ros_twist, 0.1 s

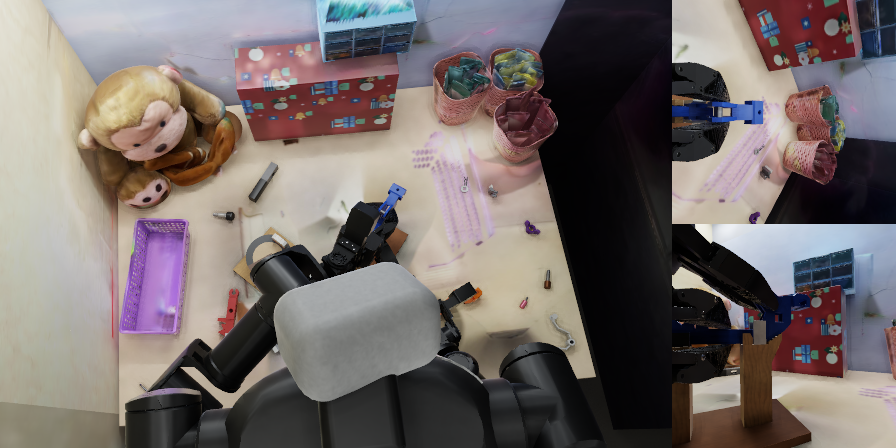R 395 -87 120, 93 37 -1, -1 1 -100, 18. L 444 -118 163, 68 -53 -51, -62 -78 -1, 20. Camera 6 15 1266, 35 -2 -93, -10 -99 -2

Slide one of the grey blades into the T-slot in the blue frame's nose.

right_twist: {linear: {x: 0.000, y: 0.000, z: 0.000}, angular: {x: 0.00, y: 0.00, z: 0.00}}
right_gripper: {position: 0.039}
left_twist: {linear: {x: 0.000, y: 0.000, z: 0.000}, angular: {x: 0.00, y: 0.00, z: 0.00}}
left_gripper: {position: 0.000}
